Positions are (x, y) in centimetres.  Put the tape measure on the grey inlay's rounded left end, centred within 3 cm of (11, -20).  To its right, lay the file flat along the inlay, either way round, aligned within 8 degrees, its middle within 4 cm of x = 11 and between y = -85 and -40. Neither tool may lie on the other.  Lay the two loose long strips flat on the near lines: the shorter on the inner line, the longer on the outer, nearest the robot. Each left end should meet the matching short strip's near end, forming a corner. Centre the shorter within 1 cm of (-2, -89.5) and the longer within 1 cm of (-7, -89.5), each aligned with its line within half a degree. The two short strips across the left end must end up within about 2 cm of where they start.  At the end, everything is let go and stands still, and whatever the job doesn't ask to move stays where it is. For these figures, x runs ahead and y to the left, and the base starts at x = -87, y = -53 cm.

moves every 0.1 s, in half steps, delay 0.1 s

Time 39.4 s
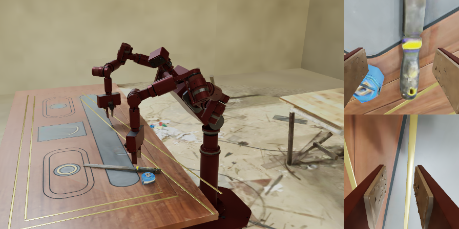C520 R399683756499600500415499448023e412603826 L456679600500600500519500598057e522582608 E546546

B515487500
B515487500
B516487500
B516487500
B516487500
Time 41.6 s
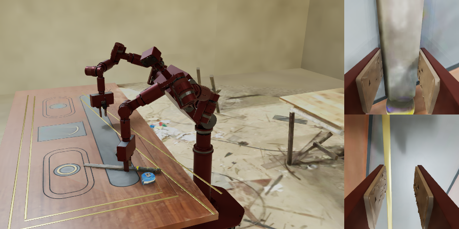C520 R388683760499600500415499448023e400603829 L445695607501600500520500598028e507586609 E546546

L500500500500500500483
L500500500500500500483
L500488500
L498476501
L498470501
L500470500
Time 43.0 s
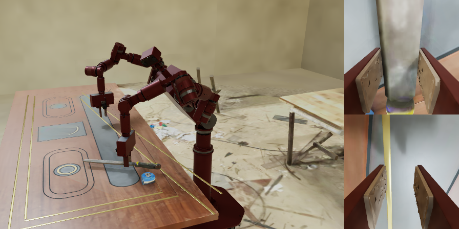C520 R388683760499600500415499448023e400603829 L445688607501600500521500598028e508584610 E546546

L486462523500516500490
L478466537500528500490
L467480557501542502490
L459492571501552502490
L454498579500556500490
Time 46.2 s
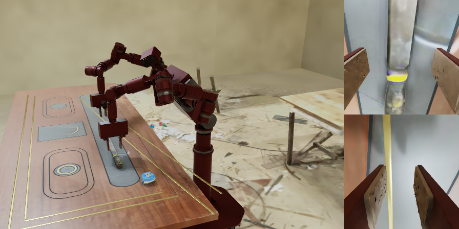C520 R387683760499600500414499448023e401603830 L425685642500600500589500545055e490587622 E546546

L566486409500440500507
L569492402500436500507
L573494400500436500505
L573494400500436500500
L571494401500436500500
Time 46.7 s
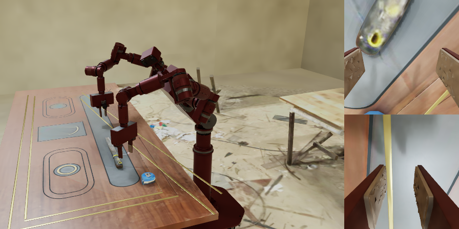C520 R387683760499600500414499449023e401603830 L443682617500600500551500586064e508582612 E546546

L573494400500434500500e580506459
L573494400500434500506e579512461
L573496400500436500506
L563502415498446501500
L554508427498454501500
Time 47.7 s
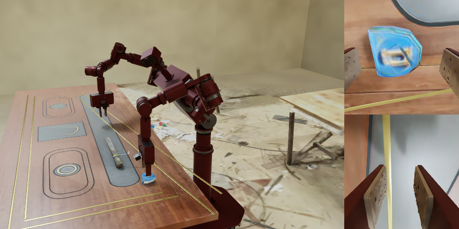C520 R388683760499600500414499448023e401603830 L469683583500600500472500596070e534585601 E546546

hold
L502512499500494500500
L505522497500486500500
L505532497500486500500
L503540498500490500500
L502536499
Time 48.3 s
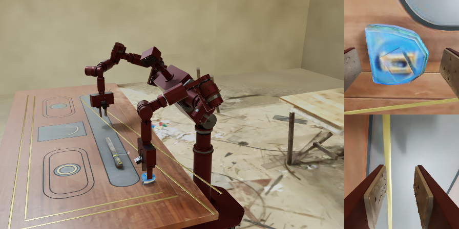C520 R388683760499600500414499448023e401603830 L470688582499600500464500593070e533586600 E546546

L500530500
L500516500500500500466
L502504499500500500466
L502500499500500500482
L500500500500500500481
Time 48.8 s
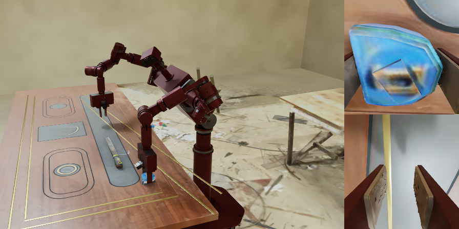C520 R388683760499600500414499448023e401603830 L470693582499600500463500593056e532588599 E546546

L500500500500500500481
L500488500
L500476500
L500472500
L500470500
L500482500
L500496500
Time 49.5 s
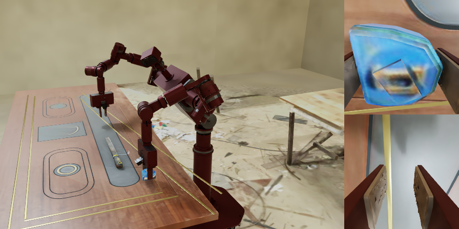C520 R388683760499600500414499448023e400603829 L471688582500600500463500593056e533586600 E546546

hold
hold
L473498505
L444496512
L420496518
L406496521
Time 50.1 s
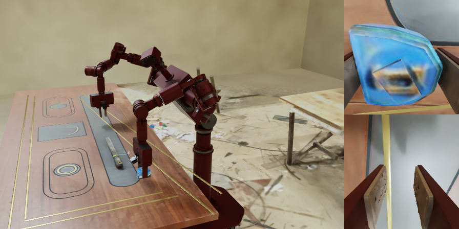C520 R388683759499600500415499448023e400603829 L463687583499600500462500593056e527586602 E546546

L413508522
L424518517
L449526512
L470532509
L487526505
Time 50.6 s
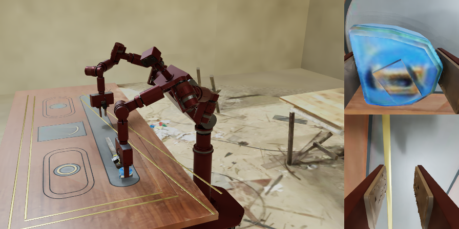C520 R387683760499600500414499448023e400603830 L444690587499600500463500593056e508590606 E546546

L497520502
L500512500
hold
hold
hold
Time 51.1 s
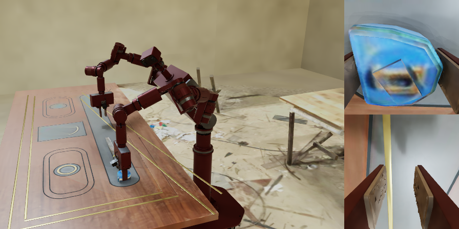C520 R387683760499600500414499448023e401603830 L442693588499600500463500593056e505592606 E546546

L500500500500500500518
L500500500500500500518
L500500500500500500510
hold
hold
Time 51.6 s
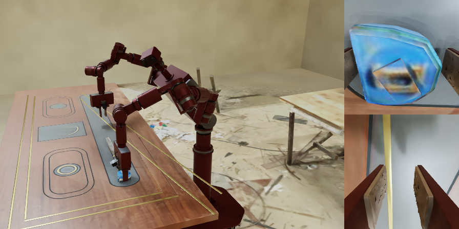C520 R387683760499600500414499448023e401603830 L442693588499600500463500593074e505591606 E546546

hold
L500476500
L500452500
L500442519500510500500
L500442539500520500500
L502464576500536500495
L503488606500552500495
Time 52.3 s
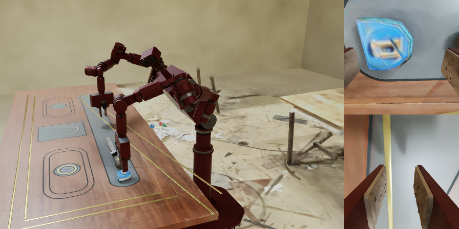C520 R387683760499600500414499448023e401603830 L443682594500600500474500596072e508586608 E546546

L505498621500560500494
L506502627500560500495
L506502627500560500494
L506502627500562500495e484490519
L505502628500562500495e475494520
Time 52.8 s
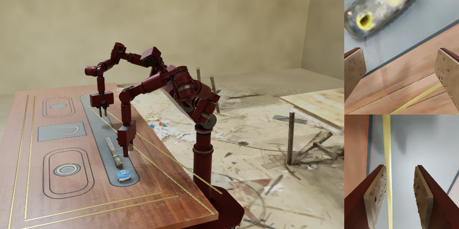C520 R387683760499600500414499448023e401603830 L445682627500600500528500596061e507580615 E546546

L506504627500562500500
L505504628500562500494
L505504628500562500495
R502512503 L506514611500554500500
R505524509 L506522592500544500500
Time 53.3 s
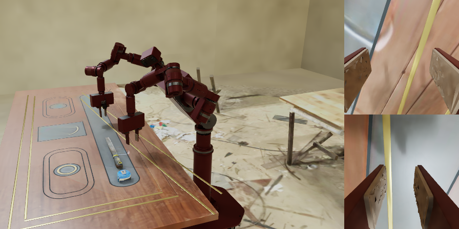C520 R388684760500600500415499448023e400604830 L446683660500600500575500566052e499578623 E546546

R508534516500502500500 L502536555500526500500
R510542520 L500550523500510500500
R509538515500502500500 L501548506
R507530512 L501538502
R504518507 L500524500
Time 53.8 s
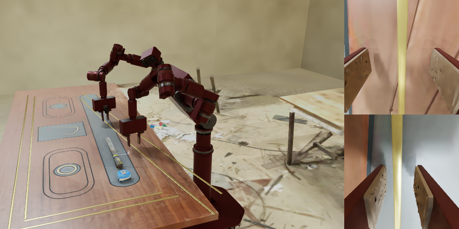C520 R390693764500600500414499449023e399606833 L446693670500600500585500552052e490581629 E546546

R499512503 L500514500
R500508500 L500508500
R500506500 L500506500
hold
hold
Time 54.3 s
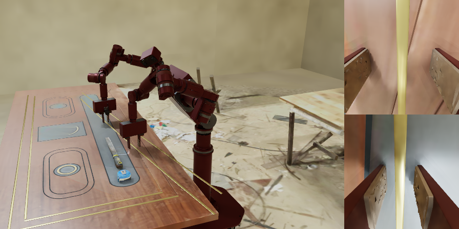C520 R390695765500600500414499449023e398608834 L446695670500600500585500552052e489582629 E546546

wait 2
R500502500 L501498502
R500504500 L502496503
L503498501500500500495
L500500500500500500495
L500500500500500500495
L500500500500502500495
L500500500500500500495
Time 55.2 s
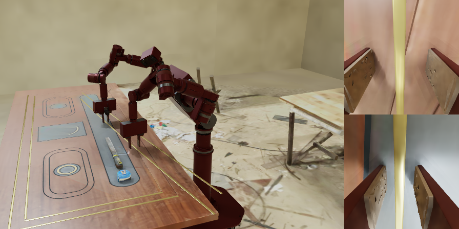C520 R390695765500600500414499449023e398608834 L447695670500600500585500552044e489582629 E546546

L500500500500500500495
L500500500500500500495
L500502500500500500495
L500502500500500500495
L500500500500500500495
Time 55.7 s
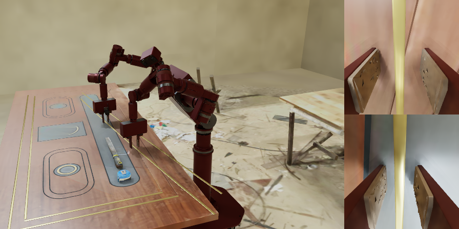C520 R390695765500600500414499449023e398608834 L447695670500600500585500552034e489582629 E546546

L500500500500500500495
L500500500500500500495
L500500500500500500495
hold
hold
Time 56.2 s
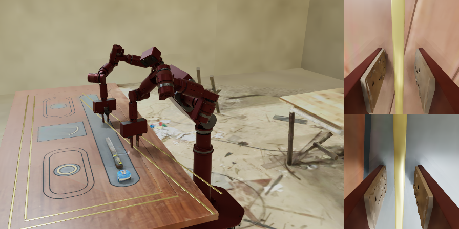C520 R390695765500600500414499449023e398608834 L447695670500600500585500552024e489582629 E546546

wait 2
R500496500500502500495
R500494500500502500495
R500496500500500500495
R500500500500500500495
R498502501500500500495 L500502500
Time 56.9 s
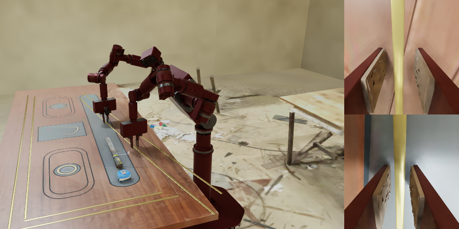C520 R390695765500600500413499450015e398608834 L447695670500600500585500552024e489582629 E546546

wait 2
R502502499
R501502502
R500502500
R500502500500500500495
R500502500500500500495
R500502500500500500495
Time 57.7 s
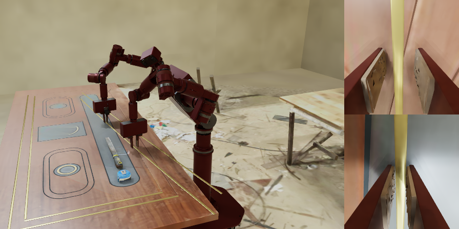C520 R390695765499600500414499450009e398608834 L447695670500600500585500552024e489582629 E546546

R500500500500500500495
R500500500500500500495
R500498500500500500509
R500496500
R500494500 Le499494510
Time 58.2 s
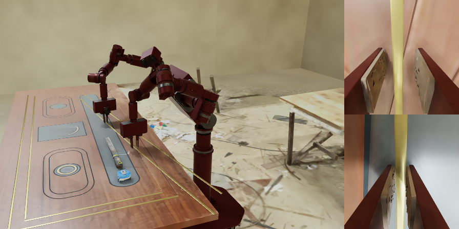C520 R390695765499600500414499450009e398607834 L447695670500600500585500552024e489582629 E546546

R500494500 Le499494510
R500494500
R500492500
R500492500
R500494500
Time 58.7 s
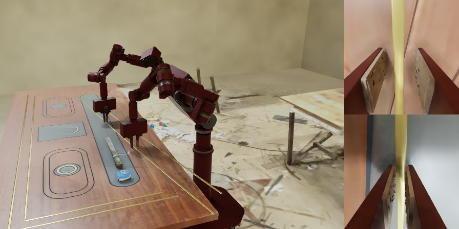C520 R390694765499600500413499450008e398607834 L447695670500600500585500552024e489581630 E546546

hold
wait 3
R501502502
hold
R500504500500500500514
R500506500500500500509
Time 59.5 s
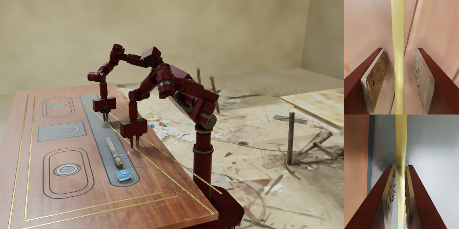C520 R390693765499600500413499450013e398606834 L447695670500600500585500552024e489581630 E546546

R501506502500500500505
R501504502500500500505
R500506500
R500510500
R500510500
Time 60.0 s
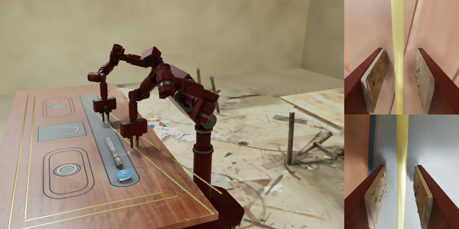C520 R390694765499600500414499450023e398607834 L447695670500600500585500552024e489581630 E546546

R500510500
R500506500
hold
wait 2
R500498500500502500495 L498500501
R500494500500502500495 L497500499
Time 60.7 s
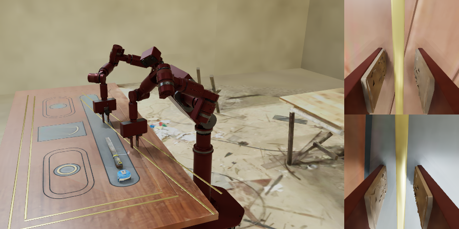C520 R390695765499600500413499450021e398608834 L447695670500600500585500552024e489581630 E546546

R500496500500500500495
R500500500500500500495
R498502501500500500495
hold
R500502500
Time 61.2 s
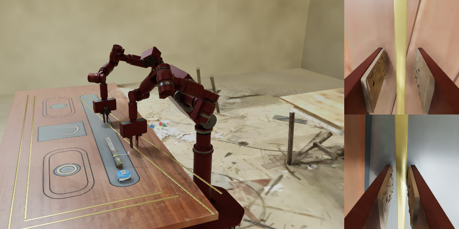C520 R390695765499600500413499450011e398607834 L446695670499600500585500552024e489581630 E546546

R500504500
hold
R501502502 L500502500
R500502500500500500495
R500502500500500500495
R500500500500500500495
R500500500500500500495
R500500500500500500495
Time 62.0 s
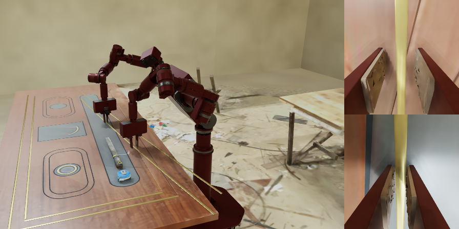C520 R390695765499600500413499450009e398607834 L446695670499600500585500552024e489581630 E546546

R500498500500500500509
R500496500
R500494500
R500492500
R500492500
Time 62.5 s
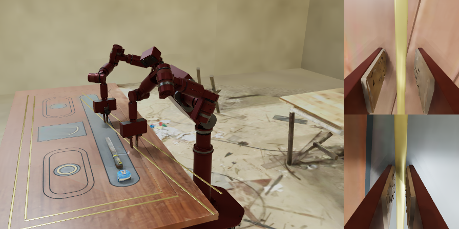C520 R390695765499600500413499450008e398607834 L446695670499600500585500552024e489581631 E546546

R500492500
R500492500
R500492500 Le499494510
Le499494510
hold
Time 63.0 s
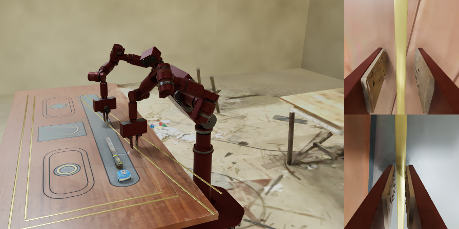C520 R390693765499600500413499450008e398606834 L446695670499600500585500552024e489580631 E546546

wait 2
R500504500
R500506500
R498506501500500500514
R498506501500500500509
R500506500500500500505
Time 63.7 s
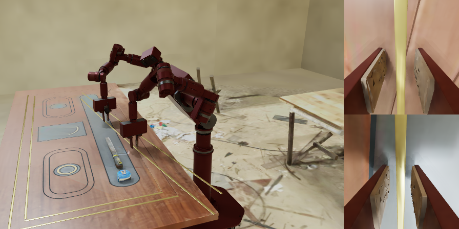C520 R390693765499600500413499450018e398606834 L446695670500600500585500552024e489580632 E546546

R500506500500500500505
R500508500
R500508500
R500510500
R500510500
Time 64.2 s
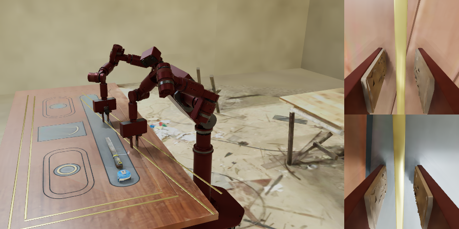C520 R390695765499600500413499450023e398607834 L446695670500600500585500552024e489580632 E546546

R500506500
hold
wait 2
R501500502500500500495
R501498502500500500495 L500498500
R501498502500500500495
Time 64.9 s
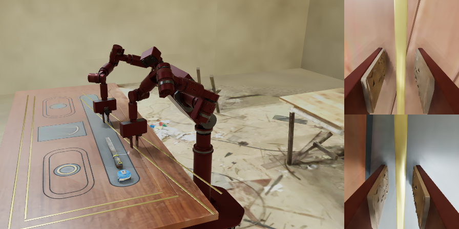C520 R390695765499600500413499450019e398608834 L446695670500600500585500552024e489580632 E546546

R500500500500500500495
R500502500500500500495
hold
R500502500
R500504500
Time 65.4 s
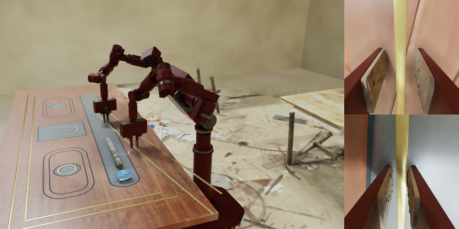C520 R390695765499600500413499450012e398607834 L446695670500600500585500552024e489580632 E546546

R500504500 L500502500
L500504500
R500502500500500500495
R500502500500500500495
R499502498500500500495
R497502499500500500495
R498504501500500500495
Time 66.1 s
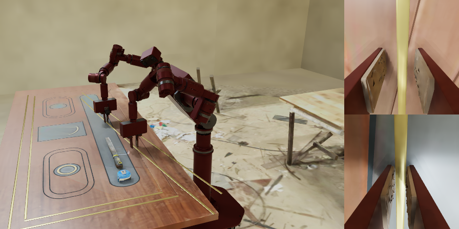C520 R391695765499600500413499450009e398607834 L446695670500600500585500552024e489580632 E546546

R498500501500500500509
R500496500
R500494500
R500492500
R500492500
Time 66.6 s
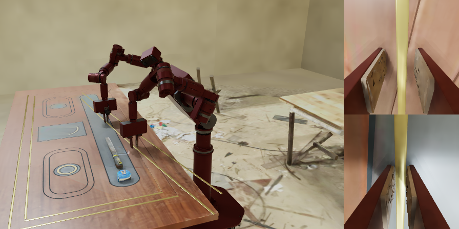C520 R391695765499600500413499450009e398607835 L446695670500600500585500552024e489580632 E546546

R500492500
R500492500
R500492500
R500496500
Le498496508
